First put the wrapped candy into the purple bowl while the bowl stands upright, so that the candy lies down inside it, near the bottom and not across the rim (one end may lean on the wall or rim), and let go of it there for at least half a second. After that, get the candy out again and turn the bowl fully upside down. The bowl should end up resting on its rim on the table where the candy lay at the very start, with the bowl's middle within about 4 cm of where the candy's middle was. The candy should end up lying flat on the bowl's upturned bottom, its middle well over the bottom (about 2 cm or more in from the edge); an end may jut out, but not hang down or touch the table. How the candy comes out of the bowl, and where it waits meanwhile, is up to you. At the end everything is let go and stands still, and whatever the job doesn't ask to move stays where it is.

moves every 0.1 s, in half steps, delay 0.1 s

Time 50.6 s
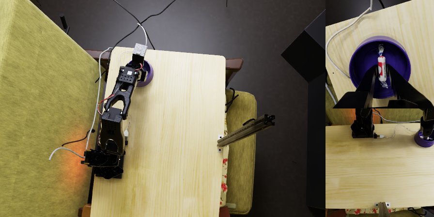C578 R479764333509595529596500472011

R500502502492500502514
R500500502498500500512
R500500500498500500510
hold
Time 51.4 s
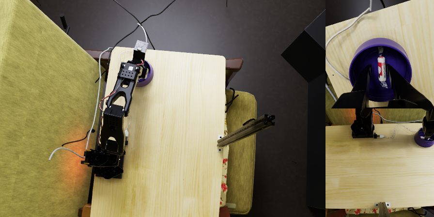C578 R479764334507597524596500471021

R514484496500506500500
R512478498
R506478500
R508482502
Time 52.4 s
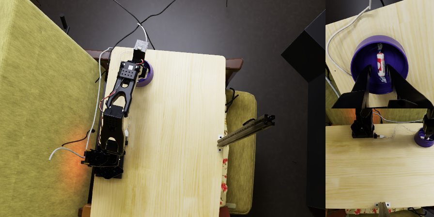C578 R479762333507597521596499471021

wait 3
R502506498
R502514498
R500516498500502500500
R500518496
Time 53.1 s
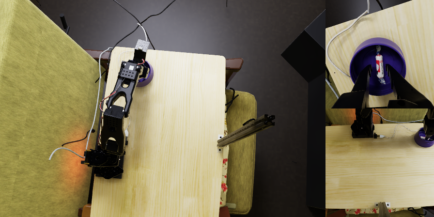C578 R480762334508597523595500470021

R494514498498500500495
R488508500498496500495
R490506500498496500479
R494504500500500500482
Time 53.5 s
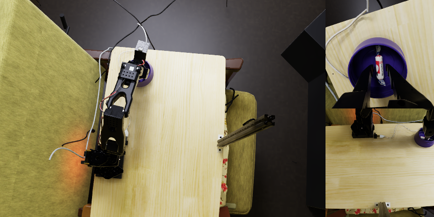C578 R480763334508597524595500470014

R496504500500500500490
R496506500498498500490
R496506498498500500490
R496504498
hold
R498504500
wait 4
R498498500508498498490
R496494500516498496490
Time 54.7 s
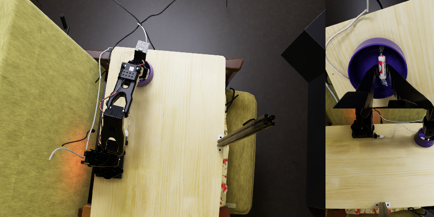C578 R480763334508596526596500470010

R494490498526498494490
R492488498534496492490
R494488494536496492490
R498486494536498490490
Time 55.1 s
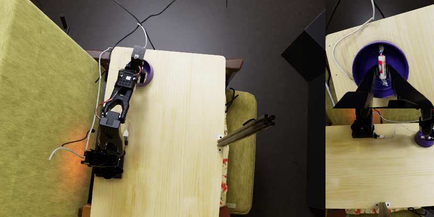C578 R479761334512588546596501472010

R502478500530500492490
R502472506524500494490
R502454514512500498490
R504442516500500500490
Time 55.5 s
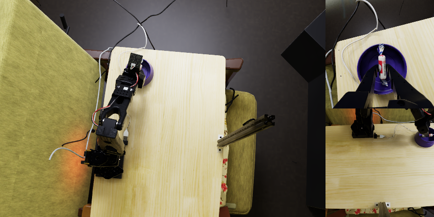C578 R478758334515578561596502473010

R532454486488514502490
R560472455480528506490
R575498421470540510490
R573508405470544512490
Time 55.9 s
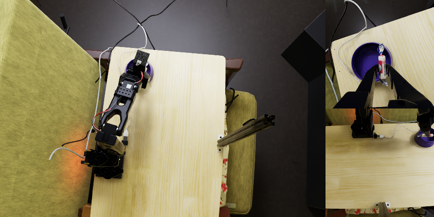C578 R484752329519585549593501463010

R559514397470546514490
R545520390468546518490
R531532414476536516490
R519544440484526510490
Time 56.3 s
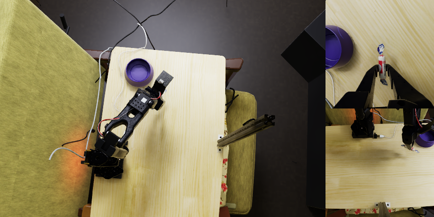C578 R495755309520595523578499437010

R508546470492512506490
R504546486496506502490
R502532494
R502520494
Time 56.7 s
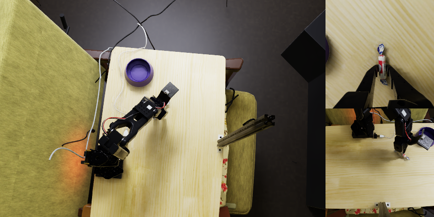C578 R497763304519596519573499432010

R504508496500502500518
R502508494498502502518
R500508492496504502516
R502500496500502500505
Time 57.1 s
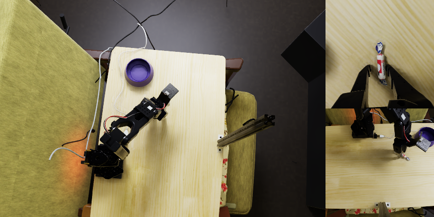C578 R497765304519597518573499432023

R504500496
R502500496
R502500496
hold
hold
